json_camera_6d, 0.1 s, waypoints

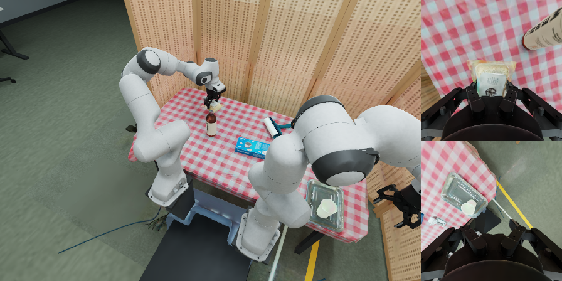R 653 273 780, -26 70 67, 33 71 -62, 85. L 14 -241 1441, 3 68 73, -71 53 -46, 64. Camera 1030, 0 -65 -76
{"right": {"position": [0.653, 0.273, 0.780], "rotation": [0.908, -0.065, 0.413, 0.331, 0.714, -0.616], "gripper": 0.085}, "left": {"position": [0.014, -0.241, 1.441], "rotation": [0.699, 0.506, -0.504, -0.714, 0.529, -0.459], "gripper": 0.064}}

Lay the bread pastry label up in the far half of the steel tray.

{"right": {"position": [0.652, 0.273, 0.780], "rotation": [0.907, -0.074, 0.415, 0.340, 0.711, -0.616], "gripper": 0.085}, "left": {"position": [0.046, -0.222, 1.413], "rotation": [0.673, 0.558, -0.486, -0.740, 0.509, -0.441], "gripper": 0.064}}
